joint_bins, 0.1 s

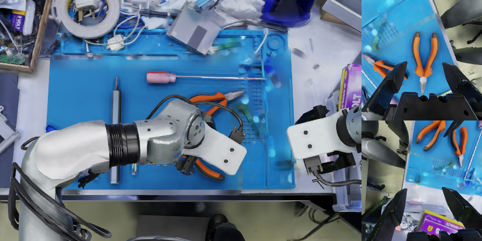R joints -66 -84 55 6 23 -5 84, 250 -216 107, -11 33 -94, 97 24 -3, 67. L joints -100 25 -90 5 -36 43 -54, 242 -44 40, -14 -23 -96, -89 46 2, 70. Camera 141 5 847, 19 -1 -98, 4 -100 2

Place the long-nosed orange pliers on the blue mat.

119 126 140 128 132 126 124 212 128 128 128 127 128 128 128 222
